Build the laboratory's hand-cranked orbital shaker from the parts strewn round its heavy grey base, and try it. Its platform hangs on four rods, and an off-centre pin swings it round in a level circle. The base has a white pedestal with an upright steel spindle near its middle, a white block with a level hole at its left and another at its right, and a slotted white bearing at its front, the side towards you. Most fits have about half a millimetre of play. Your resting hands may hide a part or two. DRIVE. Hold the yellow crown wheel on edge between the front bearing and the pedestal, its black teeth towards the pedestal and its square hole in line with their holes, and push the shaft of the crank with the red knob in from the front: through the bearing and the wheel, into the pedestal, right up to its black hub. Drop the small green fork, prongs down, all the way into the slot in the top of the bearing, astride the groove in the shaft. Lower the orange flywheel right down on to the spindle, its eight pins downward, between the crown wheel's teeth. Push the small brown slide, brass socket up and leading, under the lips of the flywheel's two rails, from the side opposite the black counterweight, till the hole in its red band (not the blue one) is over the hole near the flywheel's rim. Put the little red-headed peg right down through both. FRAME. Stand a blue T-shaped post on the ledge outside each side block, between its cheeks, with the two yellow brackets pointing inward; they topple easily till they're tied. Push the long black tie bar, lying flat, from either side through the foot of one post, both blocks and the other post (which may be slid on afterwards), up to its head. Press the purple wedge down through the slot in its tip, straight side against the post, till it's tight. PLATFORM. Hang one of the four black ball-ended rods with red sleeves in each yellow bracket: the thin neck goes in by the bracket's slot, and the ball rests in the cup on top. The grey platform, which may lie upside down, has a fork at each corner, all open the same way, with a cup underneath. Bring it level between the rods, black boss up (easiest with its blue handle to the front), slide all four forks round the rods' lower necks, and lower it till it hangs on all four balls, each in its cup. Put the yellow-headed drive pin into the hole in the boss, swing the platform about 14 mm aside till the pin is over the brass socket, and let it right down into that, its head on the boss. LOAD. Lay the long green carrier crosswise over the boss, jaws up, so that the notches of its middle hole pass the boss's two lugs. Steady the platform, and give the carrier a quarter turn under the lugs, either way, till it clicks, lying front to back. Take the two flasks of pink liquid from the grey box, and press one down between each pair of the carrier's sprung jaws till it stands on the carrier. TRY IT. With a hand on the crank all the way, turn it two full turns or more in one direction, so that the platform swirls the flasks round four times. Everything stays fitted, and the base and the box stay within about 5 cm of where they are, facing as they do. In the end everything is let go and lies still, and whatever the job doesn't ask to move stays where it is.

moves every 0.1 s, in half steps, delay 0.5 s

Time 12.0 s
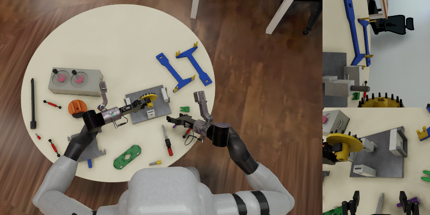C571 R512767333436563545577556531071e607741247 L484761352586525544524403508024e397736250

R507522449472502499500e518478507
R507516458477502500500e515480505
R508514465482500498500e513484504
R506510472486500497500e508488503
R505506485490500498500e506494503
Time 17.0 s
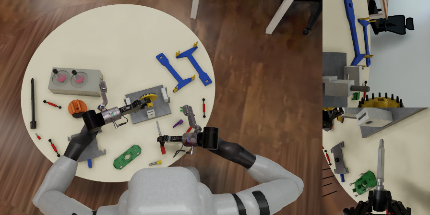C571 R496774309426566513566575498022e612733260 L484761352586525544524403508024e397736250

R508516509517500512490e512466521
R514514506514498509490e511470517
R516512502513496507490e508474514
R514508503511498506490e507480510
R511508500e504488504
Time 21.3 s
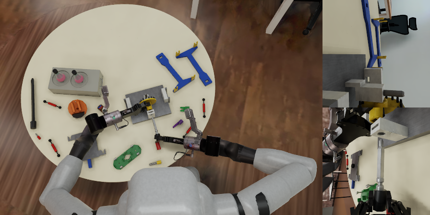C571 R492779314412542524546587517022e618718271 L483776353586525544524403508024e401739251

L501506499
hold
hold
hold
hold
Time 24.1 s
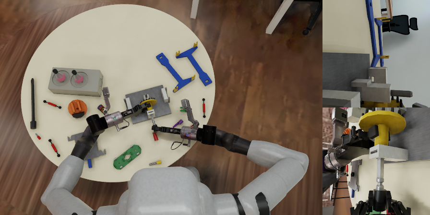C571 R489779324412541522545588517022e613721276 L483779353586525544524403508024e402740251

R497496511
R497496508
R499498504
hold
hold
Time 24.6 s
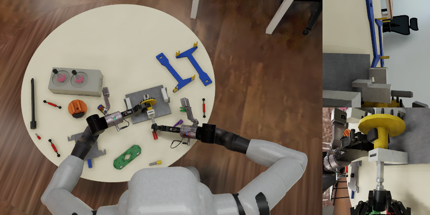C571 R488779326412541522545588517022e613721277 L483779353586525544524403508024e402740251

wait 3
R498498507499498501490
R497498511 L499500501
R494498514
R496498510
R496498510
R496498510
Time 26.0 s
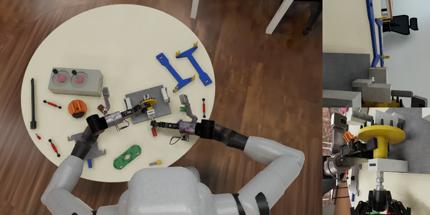C571 R487779330411541521545588516022e611722279 L483779353586525544524403508024e402740251

R498496518
R498496521
R498496521
R498496524
R499496525 L501500496
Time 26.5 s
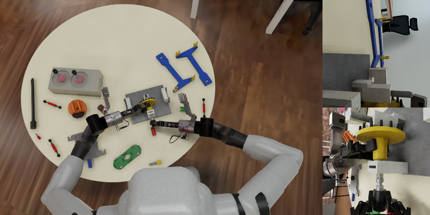C571 R487779330411542519545588515022e610722280 L483779353586525544524403508024e402740251

R501494524 L501500496
R502494520 L503500494499500499508
R502496517 L503500494
R502496517 L503502494
R504496516 L503502497
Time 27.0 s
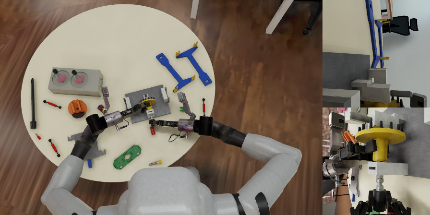C571 R486780332411542519545588515022e609723281 L482779353586525544524403508024e402740251

R504496513 L501502496
R504496513 L501502496
R503496511 L500502497
R503496511
R503496511 L500504497
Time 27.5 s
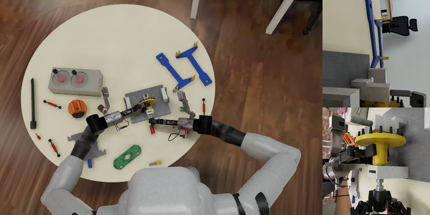C571 R485779333411542519545588515022e608723282 L483778353586525544524403508025e402740251

R503496511 L500502497
R503496511 L500502497
R504498510 L500504497
R503498509 L500504497
R503498509 L500502497
R504498507
R503498506 L500504497
R503498506
R503498506
R503498506
R503498506
R503498506
R503498506
R503498506
R503498503
R501498499 L499504499
R501498496
R500498497500502500490
R499500499
R497500503
R497500506
R497500506
R498500507
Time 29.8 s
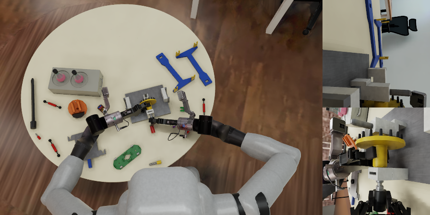C571 R485779333412542521546588515022e608723282 L483778353586524544523403508025e402740251

R498500507
R498500507
R499500504
hold
hold
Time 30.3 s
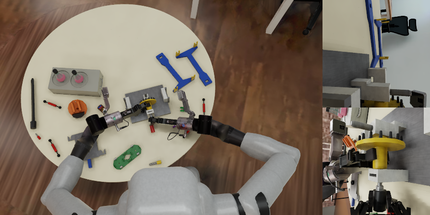C571 R485779334412542521546588515022e608723282 L483778353586524544523403508025e402740251

hold
R500500500500500500506 L500502500501500501514
L500502500501500501513
L499498504500498500509
L497490508
L496488510
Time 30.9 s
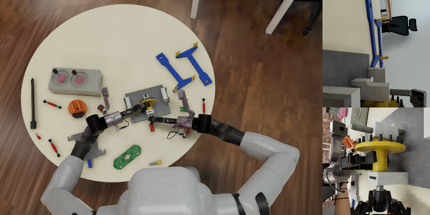C571 R485779335412542521546588515022e608723282 L483778353586524544523403508025e402740251

L496488510
L494488511
R499500501 L494488511
R497500506 L494488511
R499500504 L494488511
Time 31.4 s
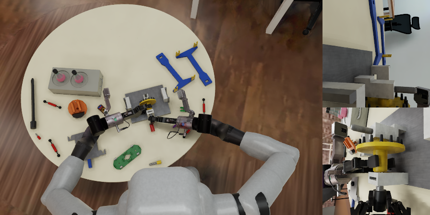C571 R485779335412542521546588515022e607723282 L483780351586526543525404509037e402740251

R499500504 L494488511
R498500507497498500500 L494490508
R497500506 L497492506
R497502506 L497496503
R497502506 L497496503
L497496503
L497496503
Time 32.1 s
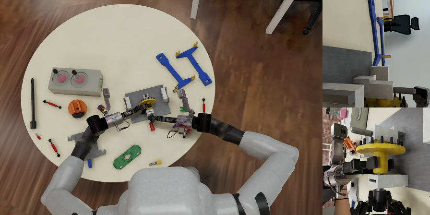C571 R485779337412542521546588515022e607723283 L483780352586526544524403509037e402740251

L499496504
hold
hold
hold
R500500500500498500514
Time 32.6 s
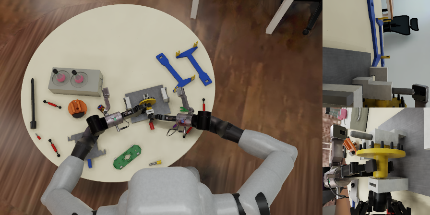C571 R484779338412542520545588515022e606723284 L483779352586525544524403509037e402740251

R500500500500498500507
R499502496
R500506497
R500506497
R500506497
R500504497
R500504497
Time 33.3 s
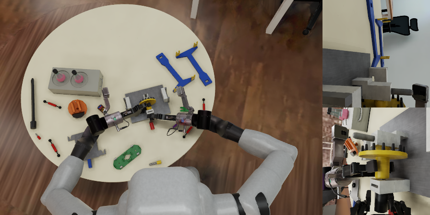C571 R484778338411542520545588515030e606723284 L483779353586525544524403509037e402740251

R500504497
R500504497
R500504497
R500504497
R500504497
R500504497
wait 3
L485498493e490494493
L461490479e474484478
L454488475e469482474
L475494483e483490483
L495500491
L503502494
L501502496
L501502496
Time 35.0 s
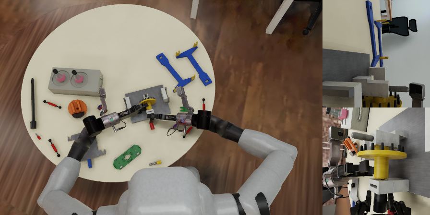C571 R484779338411542520545588515029e606723284 L478777351586525545524403508037e400739249

L501502496
L501502496
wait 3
L490502496504498501500e495496491
L465500484515496507500e479488470
L444494468528496515500e467478448
L440488452534500518500e460468438
L454484447532506516500e464466446
L473488457521506510500e474474464
L489492480508502503500e488486484
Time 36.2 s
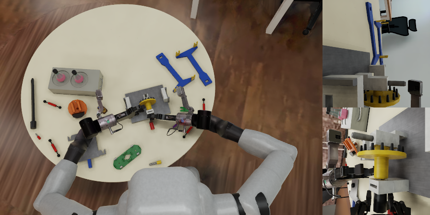C571 R484779338411542520545588515029e606723284 L475777349585525546525403506037e397737246

L497498494
hold
hold
hold
R527488493
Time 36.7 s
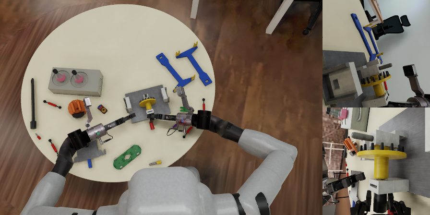C571 R484779338411542520545588515029e607723284 L465774339584523550536408482037e390731235

R553474488
R564470489
R541478491
R531484492
R530482491
R533484494
R526486495
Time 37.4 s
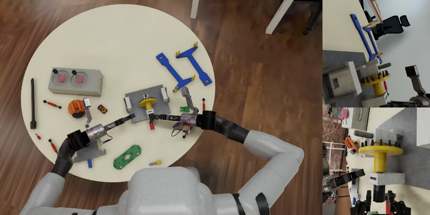C571 R492775337412542520545588515029e611719281 L464773339584523550536408482037e389730234

R520488495
R516490493
R514492495
R513492496
R513492496
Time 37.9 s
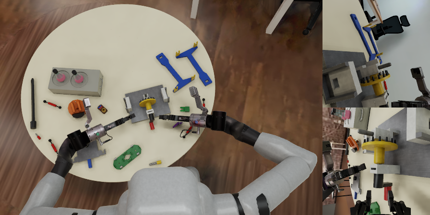C571 R499772335412542520546588515029e617714277 L464773339584523550536408482037e389730234

R513490496
R509494497
R501496499
hold
hold
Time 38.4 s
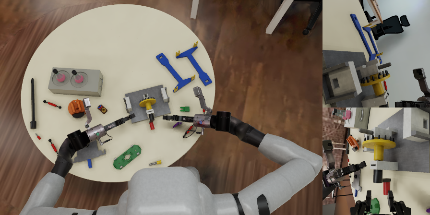C571 R503770334412542520546588515029e619712275 L464773339584523550536408482037e389730234

R503498509503502500500e500500500
R511498534510506502500e497502503
R521500568523510503500e494506506
R532500600535514505500e490510513
R543496614545514504500e487512515
R551492614554510501500e484514518
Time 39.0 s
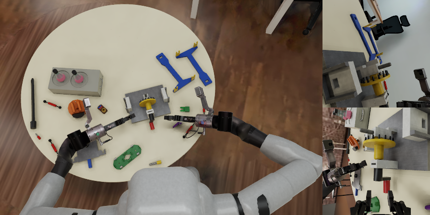C571 R504769334412542520545588515029e620711274 L464773339584523550536408482037e389730234

R554488606559502498500e481514518
R555488586564494494500e478516521
R551494559567486491500e478516521
R546508528564478486500e477514522
R541526499558468480500e477514522
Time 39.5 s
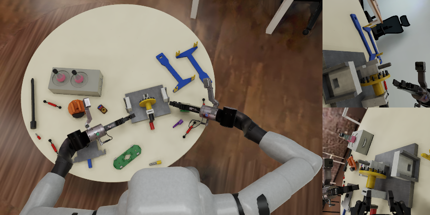C571 R513768358413528541545579541029e617713277 L464773339584523550536408482037e389730234

R541540477554462476500e476514521
R543556461546458473500e477512519
R545568449535458470500e478510518
R546570450527460471500e481510515
R546562453520466475500e484508512
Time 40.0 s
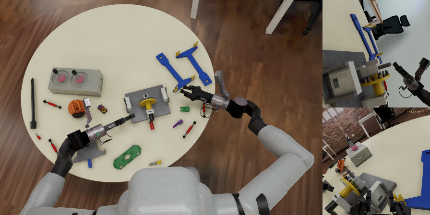C571 R524767368409513538540543581029e613716281 L464773339584523550536408482037e389730234

R537548464512474480500e487506510
R524528479506484489500e493502507
R507510496504494496500e496502504
hold
hold
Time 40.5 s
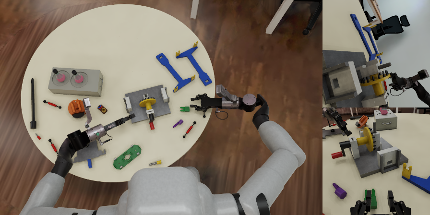C571 R535782356404527508510505599029e608719285 L464773339584523550536408482037e389730234

hold
hold
R482506501500500500509
R467510501500500500509
R465512498499500501506
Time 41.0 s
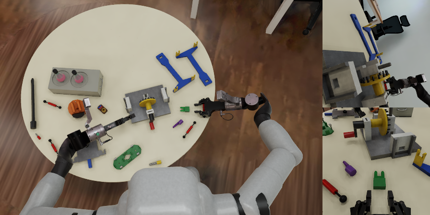C571 R539787352406534501501500600029e607720286 L464773339584523550536408482037e389730234

R473512498
R485510495
R489508497
R487510498
R484510498
R492508497
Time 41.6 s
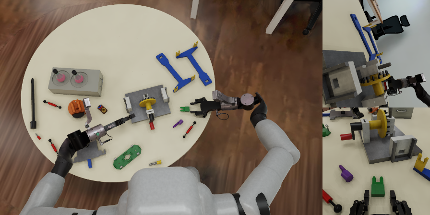C571 R534788353406534501501500600037e605721287 L464773339584523550536408482037e389730234

R494508497
R490508498e496494510
R486508497e494494511
R492502500
hold
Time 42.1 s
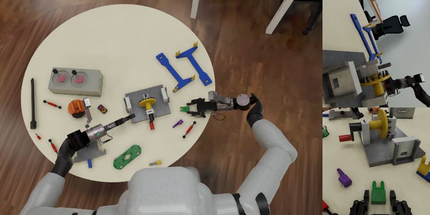C571 R530790353406534501501500600037e603722288 L464773339584523550536408482037e389730234

hold
hold
R500500500500500500464
R500500500500500500464
R500500500500500500475
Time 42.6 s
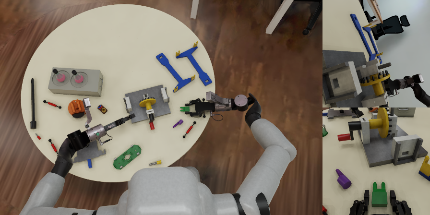C571 R528791352406534501501500600037e603721289 L464773339584523550536408482037e389730234

R500500500500500500476
R500500500500500500476
hold
R500452500
R500404500
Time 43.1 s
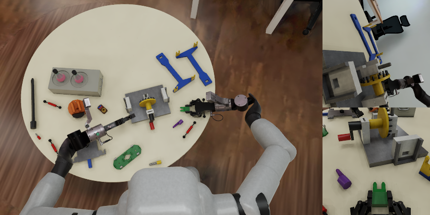C571 R528791352406534501501500600025e603721289 L464773339584523550536408482037e389730234

R507424504
R506470503
hold
R504502501
R504502501
R504502501
R504502501
R504502501
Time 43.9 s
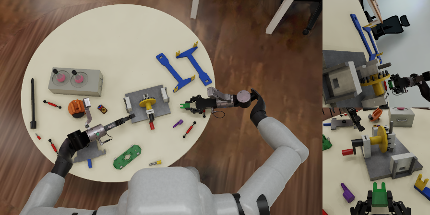C571 R527779352406533501501500600025e609714287 L464773339584523550536408482037e389730234

R506502500
R504502501
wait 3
R494498497501496499490e499498501
R468486484506486494490e496494510
R434470469512470489490e487488521
R408452456520456486490e478482532
R401442451529448481490e474474539
R403438451537444475490e471466542
R412434457546446473490e469460543
R424432467553450471490e469456540
R438434479556454471490e470454538
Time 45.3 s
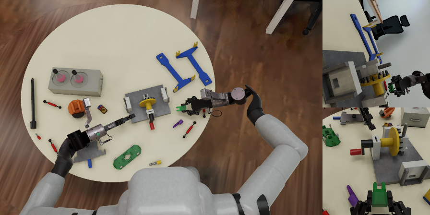C571 R520777347409541489486495599025e608713290 L464773339584523550536408482037e389730234

R446436490554462476490e470454535
R456440501550470480490e474458528
R469450502540478487490e480468519
R479466501524486493490e488480511
R490484498509494497490e494490506
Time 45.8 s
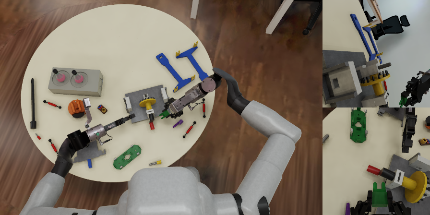C571 R499764337437573475437471572025e600704300 L464773339584523550536408482037e389730234

R496494499
hold
hold
hold
hold
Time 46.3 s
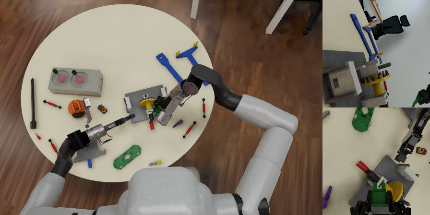C571 R493754337449585488424461551025e596697304 L464773339584523550536408482037e389730234

hold
R494506497504496496490e493496504
R482520493517482486490e473484518
R468534489534464475490e444466531
R461540488547448466490e419448539
R465538498556440457490e403434538
R473530512560440456490e399426528
R483518522559444457490e406428518
R491508525547454463490e423440507
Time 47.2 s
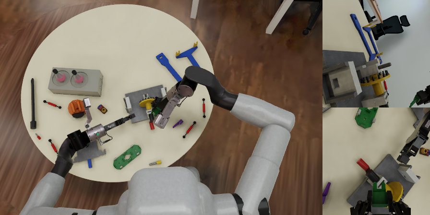C571 R490758337458591494414463537025e589692307 L464773339584523550536408482037e389730234

R495500518530470477490e450460500
R500498508513486490490e480482500
hold
hold
hold
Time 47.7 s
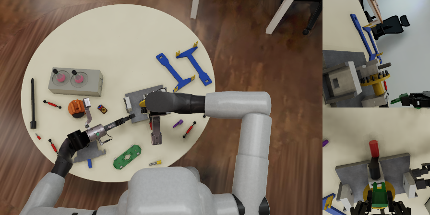C571 R484765341489595528402494480025e570679314 L464773339584523550536408482037e389730234

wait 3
R499506501
R499512504
R500510503
R500506500e493492498
Re493490498
hold
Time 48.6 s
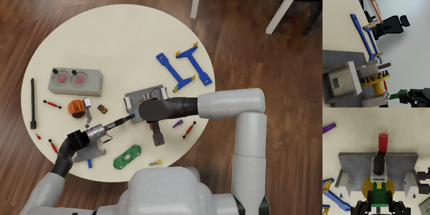C571 R484765342491594533404500473026e565675314 L464773339584523550536408482037e389730234

hold
R501502501
R501506501
R501510501
R500512503e489492500
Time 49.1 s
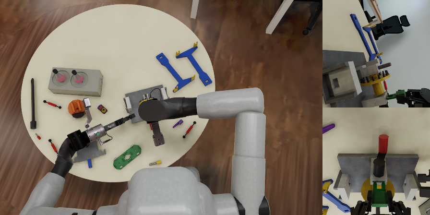C571 R484767342491594533404500473026e564674314 L464773339584523550536408482037e389730234

R500516500e487490498
R503516503
R500512500
R500512500
R501514501
R501514501
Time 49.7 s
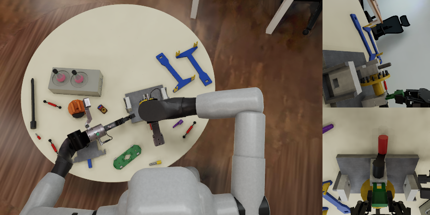C571 R484768342491594532404500473026e564674314 L464773339584523550536408482037e389730234

R500514500
R499514501
R499510501
R501504501
hold
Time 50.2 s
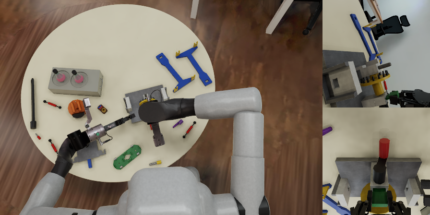C571 R484771342491594532404500473026e562674314 L464773339584523550536408482037e389730234

hold
R500502500500500500527
R500502500500500500527
R500502500499500499523
R500502500499500499507
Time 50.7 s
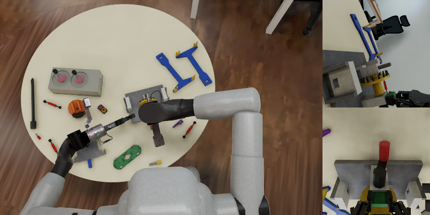C571 R484773342491594532404500473026e562675314 L464773339584523550536408482037e389730234

hold
hold
hold
hold
hold
hold
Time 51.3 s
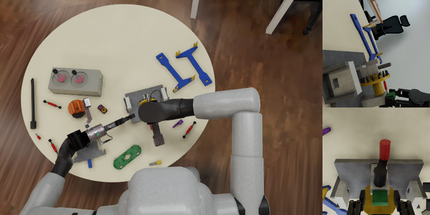C571 R484773343491594533404500473051e562674314 L464773339584523550536408482037e389730234

hold
R501462496500502500500e510480496
R505382482e527436485
R506316469e544400471
R506336472506498503500e540412470
R503416489506496503500e522454482
R501478499
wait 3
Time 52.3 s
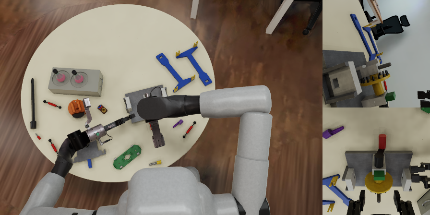C571 R486747336492595531403500474051e566664311 L464773339584523550536408482037e389730234

L499500501501500501500e500500503
L497500506504502504500e499498504
L496498510510502510500e498498507
L491496517515500513500e498496507
L488494522520500515500e497494508
L488490525524502519500e497494511
L485488528528504523500e496492513
L485482531533506526500e494490514
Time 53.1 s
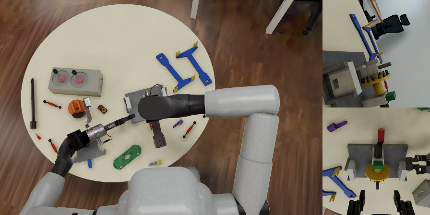C571 R486745336491594532404500473051e568660309 L464774339583524550538410480037e389730235

L485478534538506528500e494488517
L485474534540508531500e494488517
L487470529542512532500e494486517
L490466529546514533500e493486518
L491464525550518535500e493484518
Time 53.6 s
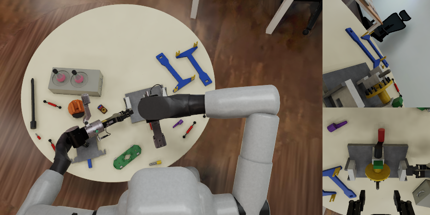C571 R486745336491594532404500473051e568660309 L461772345580527553552424461037e388728237

L494464520550522538500e493482518
L495466515550524541500e493482518
L498466510550526541500e491480517
L500472503551530542500e493480515
L499478496549534545500e493480515
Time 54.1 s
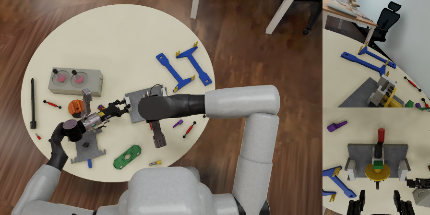C571 R486745336491594532404500473051e568660309 L458766352578528556563462432037e387725241

L496486490547536546500e493478515
L490494490544538549500e493476515
L485504484540540550500e493478515
L475510485539540552500e493478513
L464518485536540554500e493476510
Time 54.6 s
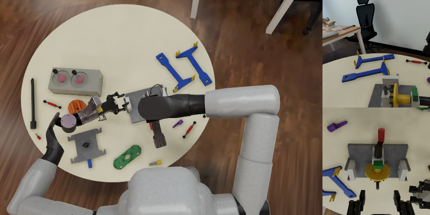C571 R486745336491594532404500473051e568660309 L457759354579534550546520414037e385721245

L454524486531540556500e493476510
L442526489526538556500e493478510
L431526492523536556500e494478508
L421522496520534556500e494478506
L412518498517532556500e494480506
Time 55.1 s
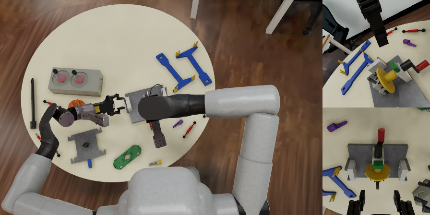C571 R486745336491594532404500473051e568660309 L453761349576553538495562422037e383715248

L407514501514528555500e496480504
L402508502512524553500e494482503
L405500502509522550500e494482503
L408494505506520547500e496484504
L414490505505518543500e497486503
